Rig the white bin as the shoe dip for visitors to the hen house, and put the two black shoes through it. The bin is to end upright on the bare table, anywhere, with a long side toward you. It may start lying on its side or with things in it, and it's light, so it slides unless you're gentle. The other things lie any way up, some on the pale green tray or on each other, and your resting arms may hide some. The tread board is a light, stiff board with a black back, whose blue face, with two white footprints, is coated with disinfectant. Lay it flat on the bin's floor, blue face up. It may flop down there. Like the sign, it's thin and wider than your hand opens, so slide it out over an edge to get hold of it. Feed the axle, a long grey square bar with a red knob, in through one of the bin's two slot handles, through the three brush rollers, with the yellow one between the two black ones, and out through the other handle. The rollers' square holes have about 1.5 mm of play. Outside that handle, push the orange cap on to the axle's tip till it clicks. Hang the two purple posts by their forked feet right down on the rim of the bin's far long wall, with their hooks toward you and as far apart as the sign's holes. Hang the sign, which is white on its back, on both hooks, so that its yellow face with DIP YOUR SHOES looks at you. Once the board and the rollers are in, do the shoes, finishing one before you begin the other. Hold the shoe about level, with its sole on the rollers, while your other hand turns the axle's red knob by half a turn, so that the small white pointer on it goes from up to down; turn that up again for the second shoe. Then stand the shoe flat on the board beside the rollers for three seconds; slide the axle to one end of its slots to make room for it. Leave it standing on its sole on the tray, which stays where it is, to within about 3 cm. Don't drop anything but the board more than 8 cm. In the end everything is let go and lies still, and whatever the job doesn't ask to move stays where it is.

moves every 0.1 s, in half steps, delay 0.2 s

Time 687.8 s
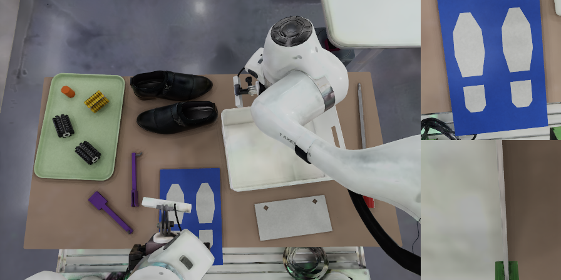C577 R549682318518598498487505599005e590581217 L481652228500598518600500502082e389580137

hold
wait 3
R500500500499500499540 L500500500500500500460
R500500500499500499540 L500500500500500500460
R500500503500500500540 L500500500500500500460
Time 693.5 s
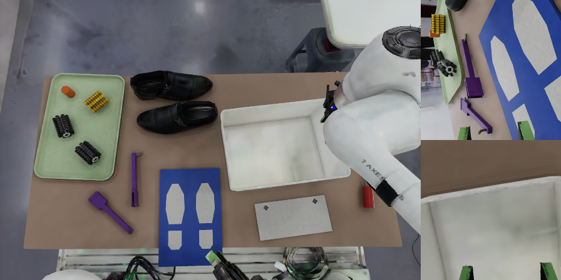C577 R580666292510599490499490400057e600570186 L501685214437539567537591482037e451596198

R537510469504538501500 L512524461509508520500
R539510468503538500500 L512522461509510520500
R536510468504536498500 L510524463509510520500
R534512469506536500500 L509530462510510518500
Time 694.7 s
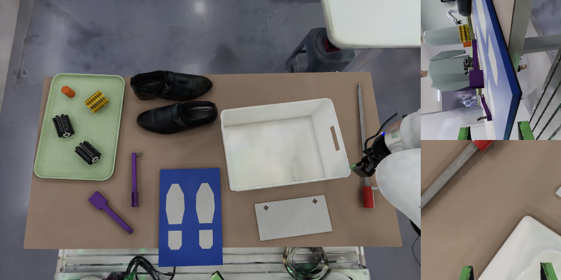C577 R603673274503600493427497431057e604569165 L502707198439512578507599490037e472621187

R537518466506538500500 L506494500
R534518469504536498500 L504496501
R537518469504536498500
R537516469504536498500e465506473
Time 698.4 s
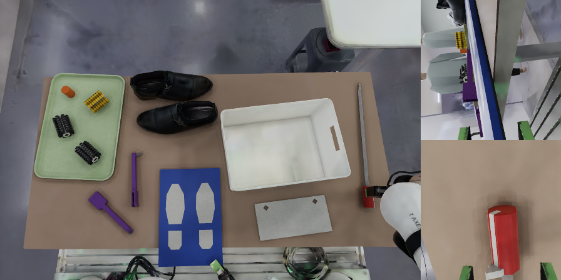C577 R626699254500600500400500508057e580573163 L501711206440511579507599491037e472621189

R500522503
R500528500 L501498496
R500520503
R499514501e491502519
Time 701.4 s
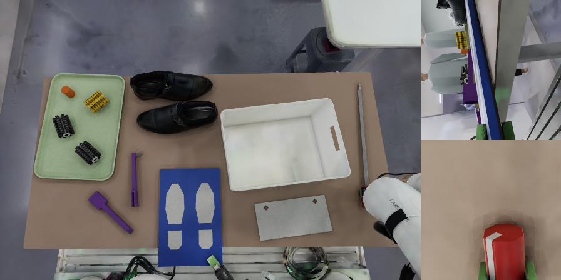C577 R626711254500600500400500508029e580572175 L500711208440511579507599492011e470620191

L497442500
L497444500
R500486500503500500490 L493440502499502501490
R500472500506500500490e457514470 L489440503502502504491
R499462499507500498490e446520458 L487416507503500503491
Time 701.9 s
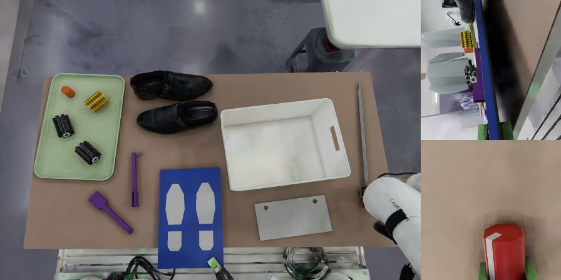C577 R626711254500600500400500508029e579572174 L500704208440513579508599490009e467613190

R497476497 L494434503
R507466504503494500490 L490424505
R516446512503490503490 L486404509
R530450520501484501490 L488386516502506504491
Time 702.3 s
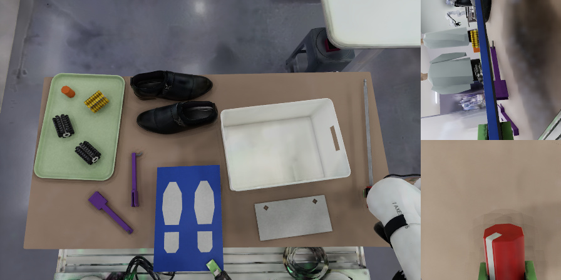C577 R626704254501600504400501507029e572575168 L499691209440513579508599490009e460603189

R536478523500478500490 L493398516500510503491
R546502530500476500490 L493426516500512506491
R533500523500486500490 L496454513502508504491
R530494523500484500490 L502444521500514506491
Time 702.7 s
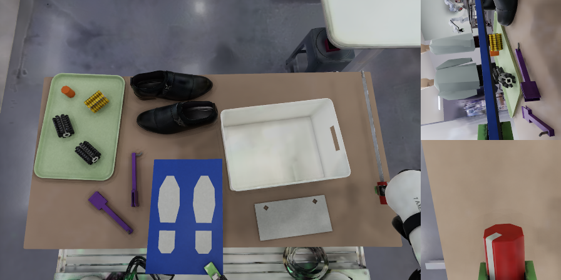C577 R633698259500600505400500492029e573574170 L498673211444513582506599488009e451593186

R536494526500476500490 L504436528497522509491
R548494531500476500490 L505428532497524509491
R556496537500474500490e558486546 L507430534497526509491
R556492539500468500490 L511440538496532510491
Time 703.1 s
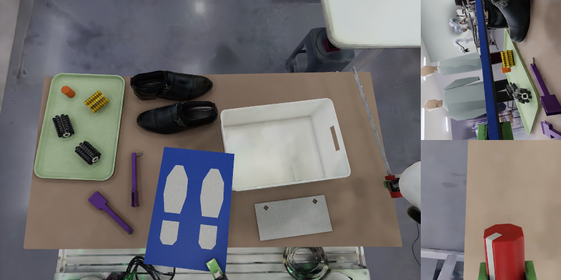C577 R639697263499600504402500479029e580572176 L500664216452514587502599485009e443586184

R540494530500478500490 L505458527499524507491
R545496528500478500490 L499456530499522507491
R549494533500470500490 L509458534498526511491
R543494530500478500490 L505464535499522507491
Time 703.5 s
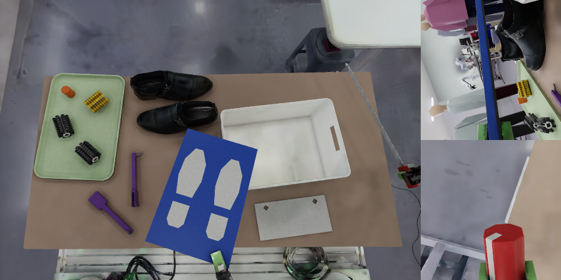C577 R649696270498600504408500461029e592570183 L503654222469516593495598481009e427577177

R548498528499478501490 L498460534499522507491
R549496533500470500490 L507468537498528511491
R540494530500478500490 L503470538499522507491
R549498527499478501490 L498468537499522507491
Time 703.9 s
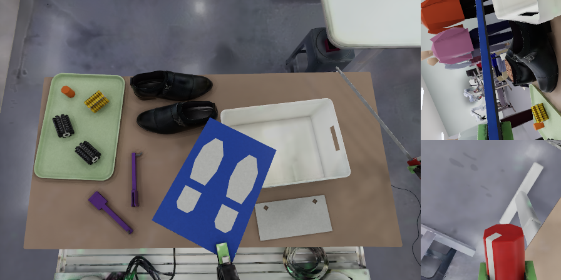C577 R659694277498600504419501441029e602570189 L506648229488520597484596478009e412573168

R549494533500470497490 L508474538496526510491
R542492531500478500490 L501474540499522507491
R546498527500478503490 L497472541499522507491
R552496532500470500490 L507478539499528510491
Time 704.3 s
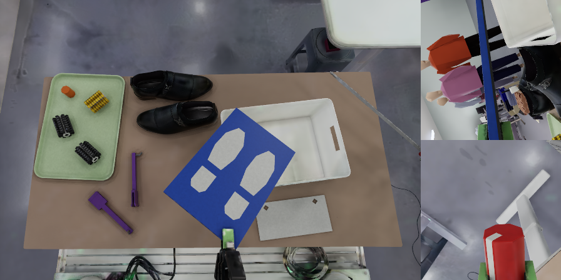C577 R668693283497600503430500429029e612571193 L508643237504524597477595478009e400573159

R545494528500478500490 L500480541499520507491
R546498527499478501490 L497478544499520507491
R549496533499470499490 L508482541499528510491
R542496528500478500490 L500482544497522506491
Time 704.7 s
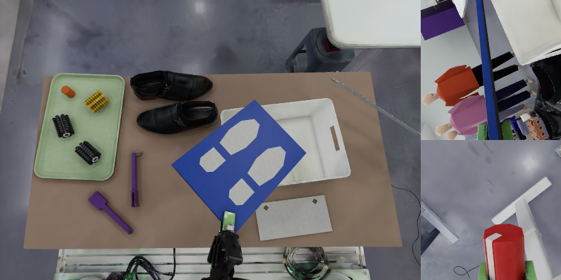C577 R677692288496600503445501417029e621574197 L510641243519527594468593480009e392574156

R546498527499478501490 L496480545497520506491
R550496531500470500490 L510480539499526510491
R543494530499478499490 L503482541499520507491
R545500528499478501490 L501484548497520509491
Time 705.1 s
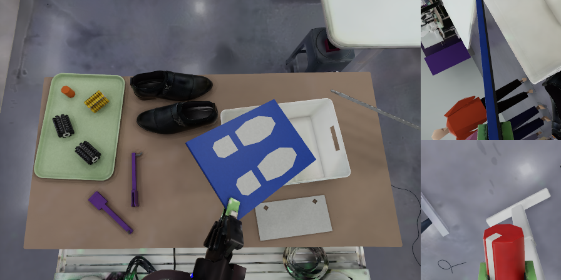C577 R687690295496600503463501407029e629577200 L512638252535532588460590483009e390574156

R549498533499470499490 L515486539499528510491
R543496530500478500490 L508486544497522506491
R548500528499478501490 L507492551496520507491
R550496531499470499490 L524494542499528510491
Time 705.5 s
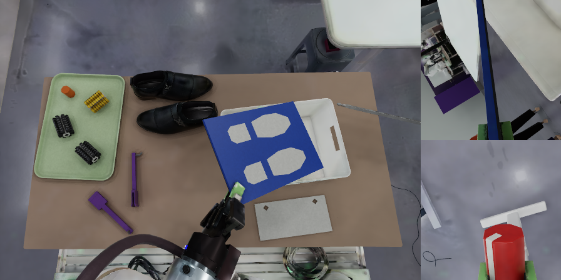C577 R696689301495600502479501402029e637583205 L513636261548538579454588485009e391573161

R543494530499480499490e526530530 L517494541499522507491
R539500526499482501490e524532530 L522514543499514504491
R536498526500476500490 L543528524500514506491
R543496527499478501490 L546530530502514504491
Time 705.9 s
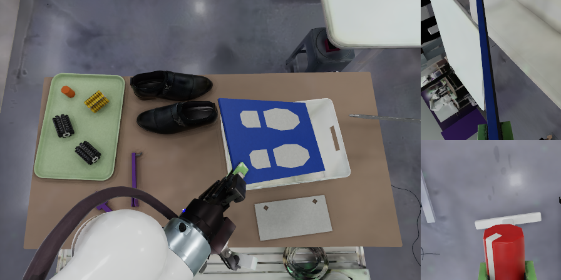C577 R704689306496600501494501400029e644588209 L517636267557543570448585490009e396572170

R523504516497486500490 L539538531500508503491
R495504511499490499490 L539542512
R485498508500492497490 L541542500504500501491
R494500500 L536546509504498504491
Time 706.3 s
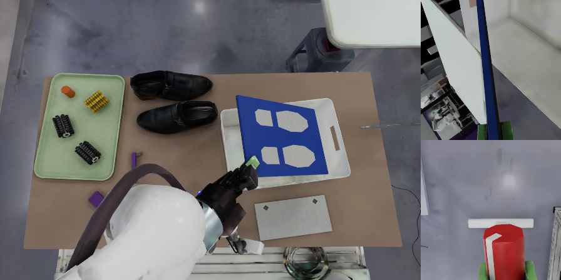C577 R708688310495600500509501400029e648593213 L526647271561546564445583492009e406573181

R503504497 L532548513503498506491
R503506500 L524532509504498504491
R501504501 L524528506506498503491
R501504501 L519522507504498504491
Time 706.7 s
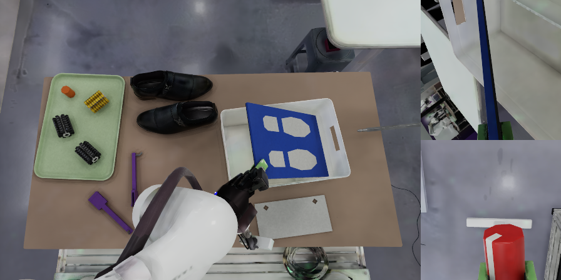C577 R707687310495600500510501401029e647593212 L533658272559549564442581492009e412574187

L517530508504500504491
L513516507
L509506505
L507504504
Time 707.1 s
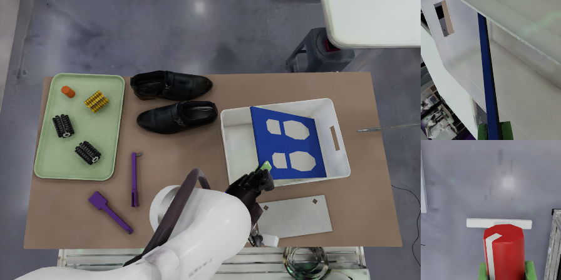C577 R707688310495600500511501401029e647593213 L536664272558550564440580492009e417576190

L507512504504498501491
L506508505
L506500505
L503500506
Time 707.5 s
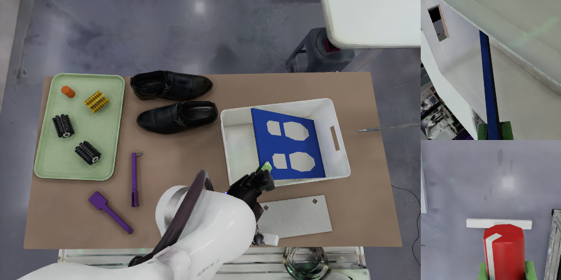C577 R707688310496600500510501401029e647593213 L537667272557550565440580492009e418576191

L503508506
L504510504
L506504505
L504496504
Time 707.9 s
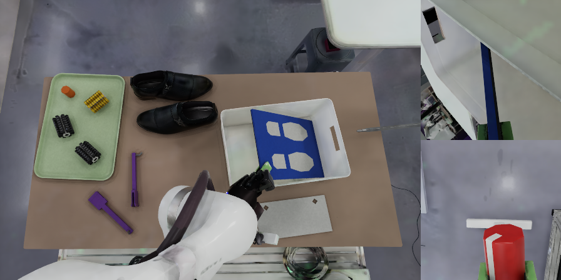C577 R708688310496600500510501401029e647593213 L537669272557550565440579491009e419577192

L503496506
L503496506
L503496506
L503496506
L503496503
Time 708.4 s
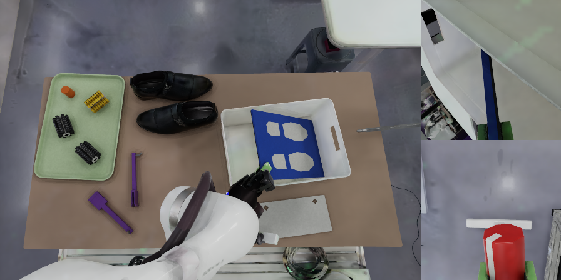C577 R708688311496600500510501401029e647593213 L537670273557550565440580492009e420577192

L501496501
hold
hold
hold
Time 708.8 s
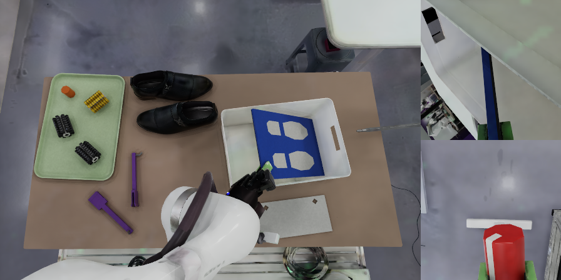C577 R708688311496600500510501401029e647593213 L537669273557549566440580493009e420577192

hold
L499500499500500500517
L499500499500500500517
L499500499500500500517
L499500499500500500508
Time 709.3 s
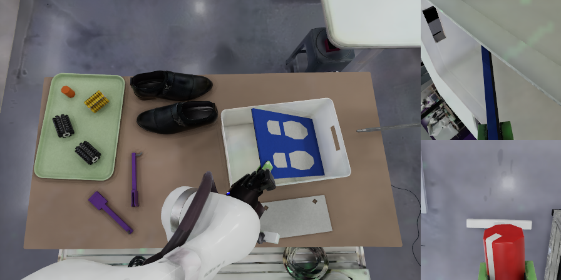C577 R708688311496600500510501401029e647593213 L538669273557549566440580493013e420577192

hold
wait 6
L484484482
L468466464
L488460464493498490500
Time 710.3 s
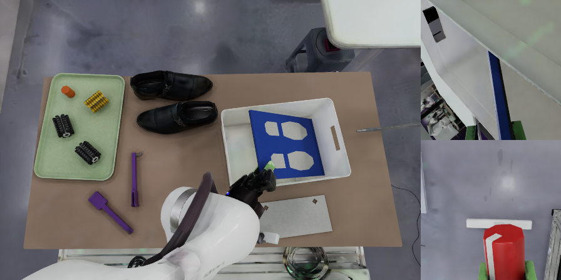C577 R708688310496600500510501401029e647593213 L537669272557549566440580493026e418576191

L518468478484494479500
L555500508481494479500
L567516525482496481500
L569516532484496482500
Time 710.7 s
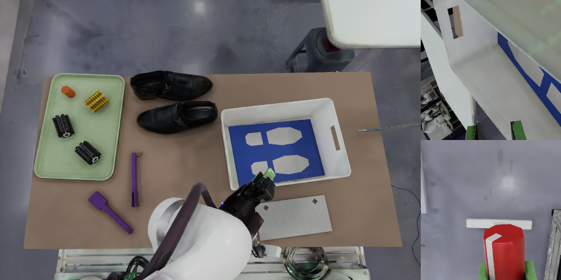C577 R708688310496600500510501401029e647593213 L537662267560547564449585486026e415575188

L566512529485498481500
L564510528485496481500
L564512528485496481500
L564516528484496482500
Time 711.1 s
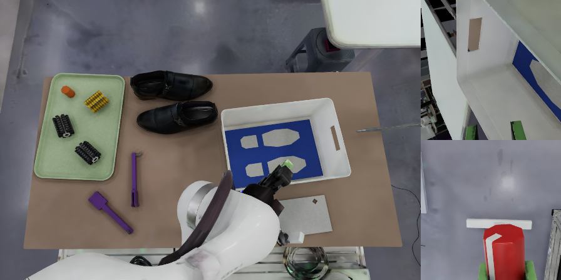C577 R708688310496600500510501401029e647593213 L551665274565545561464589473026e426581197

L559512525485498483500
L550510520488498486500
L539508517491498489500
L524504509496500493500
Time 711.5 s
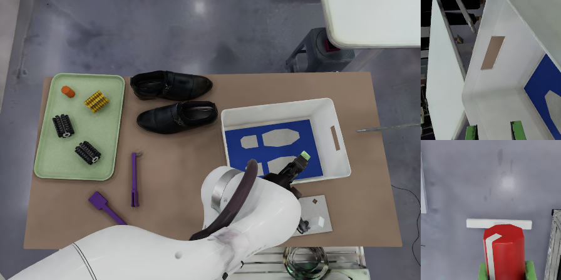C577 R708688310496600500510501401029e647593213 L563667279568543559476589462026e433587204

L519504509496500496500
L519504507494498495500
L521506509494498495500
L519508507
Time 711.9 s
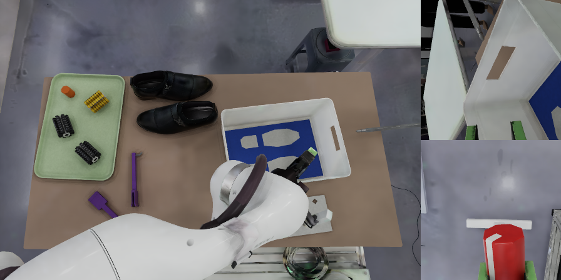C577 R708688310496600500510501401029e647593213 L567668280570542558481589459026e436590208

L514506508497500497500
L516504507496500496500
L516504507496500496500
L514506505
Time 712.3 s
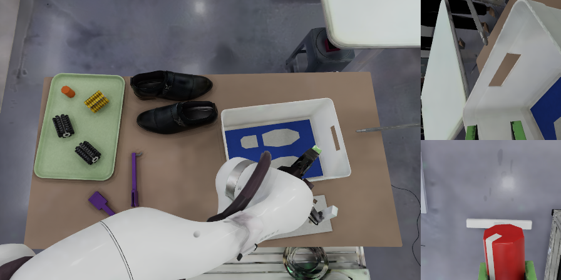C577 R708688310496600500510501401029e647593213 L570668282571541558484589456026e437592210

L509504503
L503502500
hold
hold
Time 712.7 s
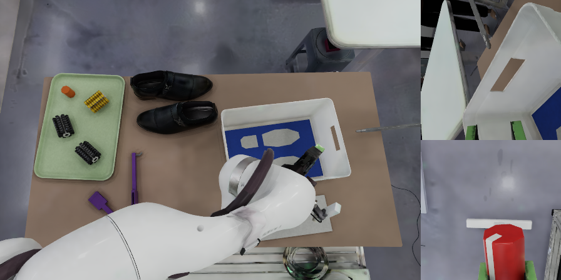C577 R708688310496600500510501401029e647593213 L572669282571541557485588456026e438594211

R479502499 L500502500499500499540
R459504500 L500502500499500499540
R448502500 L499474499500500500540
R452500499 L499444499499500501532
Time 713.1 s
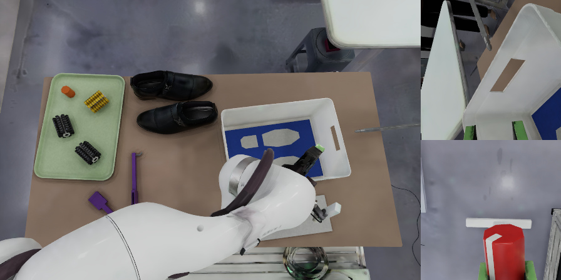C577 R705688311495600500511500401029e646592212 L572669282571541557485588455033e438593211

R474502495 L497448500499500501523
R486502498 L469472492493500510514
R490500499 L444496483488500519505
R486500498 L441482481485500519500
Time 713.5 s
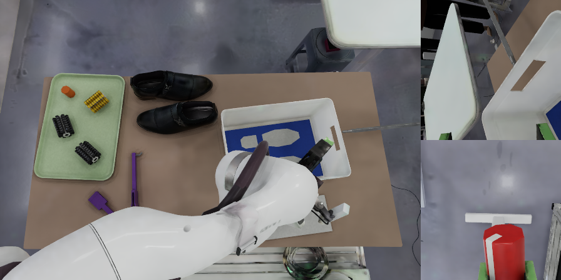C577 R698689310496600500511500401029e642589211 L570661282571543556483587454070e435589207

R489498498 L463478490490500510500
R491498497 L473508488492500512500
R496498499 L473512488493500510500
R490500499 L459498488492500512500
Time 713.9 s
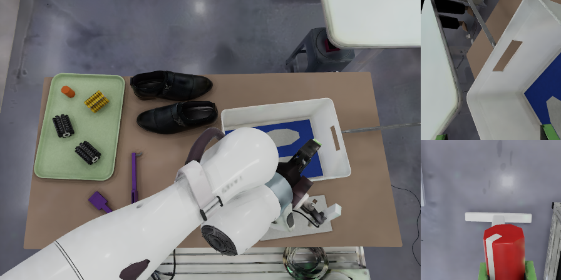C577 R696689310496600500511500401029e641588211 L562658279566554552474581448070e430584202

R493500499 L459496491492500512500
R489500498 L457504484489500514500
R494498497 L467508488490500510500
R489498498 L459500486489500512500
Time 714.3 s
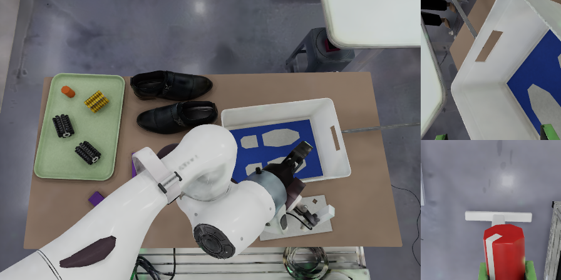C577 R695689310496600500511500401029e641588211 L555658277562561549469577444070e425581199

R493500499 L469502490493500510500
R489500498 L451504482489502514500
R489500498 L440502479486502517500
R489498498 L451502484489502514500
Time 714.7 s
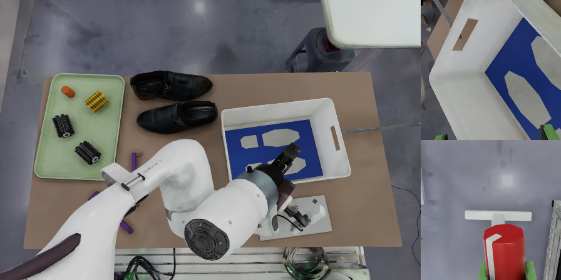C577 R693689310496600500511500401029e640587210 L548658275557568545463571440070e419578195

R489498498 L450500483490500513500
R489500498 L446506487488500513500
R483500498 L423506488486502517500
R489498498 L447498486492502512500
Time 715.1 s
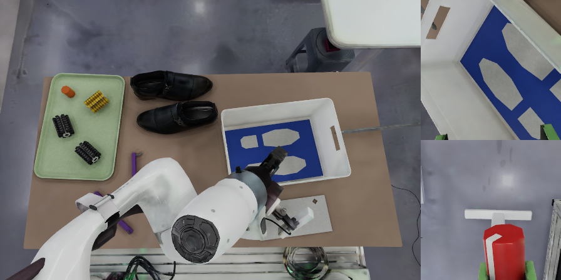C577 R691689310496600500511500401029e639586210 L535659272548579538454560434070e414575186

R489498498 L450502489490500510500
R489500498 L443506496489500512500
R484500496 L423504497489500514500
R489500498 L450498489495500509500
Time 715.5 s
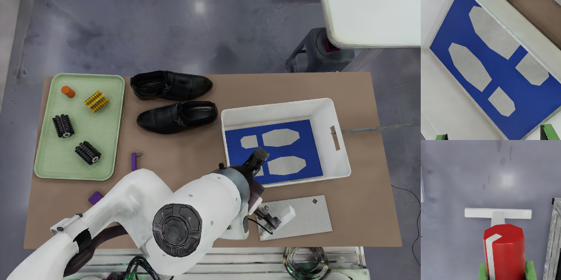C577 R689689309496600500511500401029e638585209 L523660271541585532449551431070e410573179

R489500498 L453502491493502507500
R487500499 L440508496490502507500
R486498498 L422504501490500510500
R489498498 L450498494495500506500
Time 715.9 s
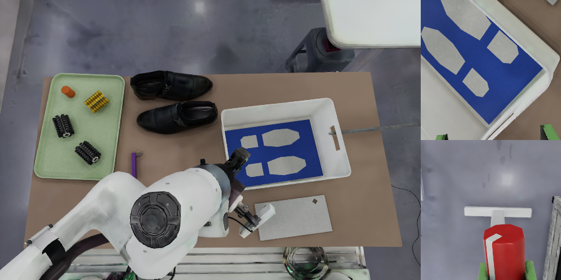C577 R687689309496600500511500401029e637584209 L511660270535590527445543429070e407572173

R487500496 L453504494495500506500
R486500498 L442508500493500507500
R484500496 L422504504493500507500
R489498498 L450498497496500504500
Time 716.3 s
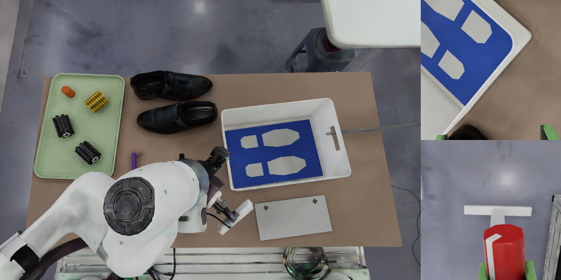C577 R685689309496600500511500401029e636583208 L499661270530593523442537427070e403572169

R496500499 L453504497496500504500
L441508502495500506500
L421506508493500507500
L448500500496502504500
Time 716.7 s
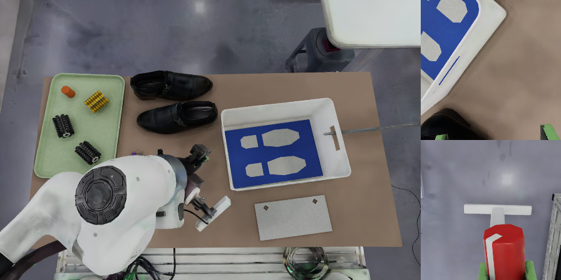C577 R683689309496600500511500401029e635583208 L487662270526594520441532426070e400572165

L455502499497502506500
L442506500496500507500
L421506505495500509500
L449502501495500506500
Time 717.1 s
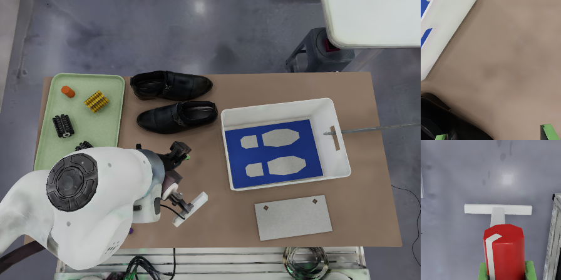C577 R683689309496600500510500401029e635583208 L475662271522596517439527426070e398572162

L452504501495500506500
L441506505495500506500
L422506509495500506500
L451504503
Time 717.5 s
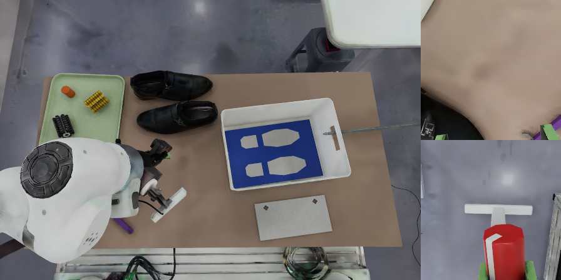C577 R683689309496600500510501401029e635583208 L463663272518597513438522425070e396573160

L453506503497500506500
L441510507496500507500
L423510512495500509500
L451506506496500504500
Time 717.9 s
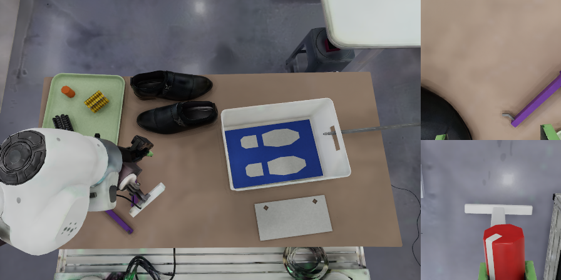C577 R683689309496600500510501401029e635583208 L451665273514598511437517424070e395573159

L455508507496500504500
L444512513496500504500
L424516519495500506500
L454510511496500504500
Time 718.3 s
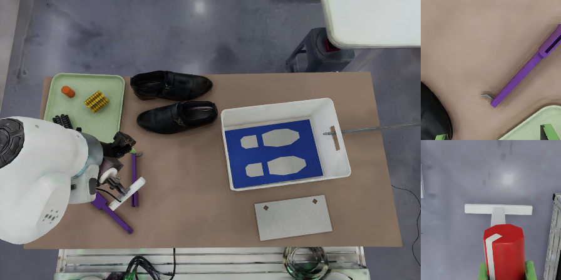C577 R683689309496600500510501401029e635583208 L441666275511599508436514424070e394573160

L458510513497500506500
L447514519497502506500
L427522525495500506500
L455514518
